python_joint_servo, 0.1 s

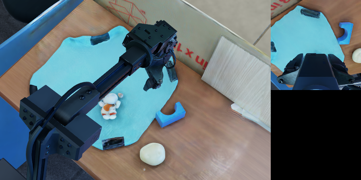R joints 4 22 -3 10 78 25, 353 53 105, -12 15 -98, -41 -91 -9, 56. Camera 50 -192 847, 32 28 -90, 66 -75 0
arm.servo_j([0.066, 0.386, -0.061, 0.174, 1.363, 0.432])
arm.gripper.move(0.056)

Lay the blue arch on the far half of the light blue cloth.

arm.servo_j([0.013, 0.347, -0.022, 0.136, 1.339, 0.387])
